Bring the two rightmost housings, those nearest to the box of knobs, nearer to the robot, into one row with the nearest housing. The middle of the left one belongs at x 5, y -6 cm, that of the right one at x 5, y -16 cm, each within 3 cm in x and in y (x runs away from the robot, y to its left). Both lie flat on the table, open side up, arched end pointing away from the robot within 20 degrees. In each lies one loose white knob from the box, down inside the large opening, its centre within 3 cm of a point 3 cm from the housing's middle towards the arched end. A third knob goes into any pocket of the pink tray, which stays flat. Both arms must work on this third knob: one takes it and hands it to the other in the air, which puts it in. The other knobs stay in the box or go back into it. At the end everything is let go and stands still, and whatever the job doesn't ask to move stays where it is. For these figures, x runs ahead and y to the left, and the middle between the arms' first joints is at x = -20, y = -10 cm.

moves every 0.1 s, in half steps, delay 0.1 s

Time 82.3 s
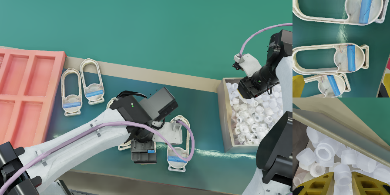C568 R583688334492599512585501552020 L504684290517598502500502400092

R487424494497504510500 L502484526502502471494
R475406493497508521500 L507474535506504459494
R454406492493512535500 L516466542507506449494
R437420485488514546500 L523462545508508444494
R424436475484514555500 L529462544510510442494
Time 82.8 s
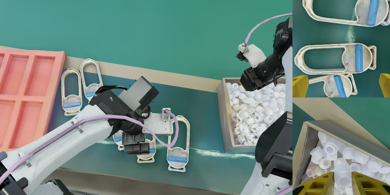C568 R581679336485598510587508549020 L502682296534594502503502400081

R415442470480516557500 L528462542510512442494
R403442469482516557500 L530460540510512444494
R393438471486516557500 L530456542512512444494
R411442472490514546500 L529460530512512454494
R403448473492512544500 L526462529510512456494
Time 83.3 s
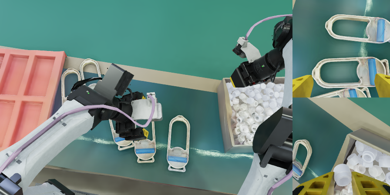C568 R569675334458591502584538538020 L503678304560580504504503400071

R399450472492512544500 L526460529510510456494
R403446473496512541500 L522464529510508458494
R400432480504514540500 L520466529508508458494
R399420484508516539500 L520466529508510458494
R405418487512516539500 L518470530508508460494
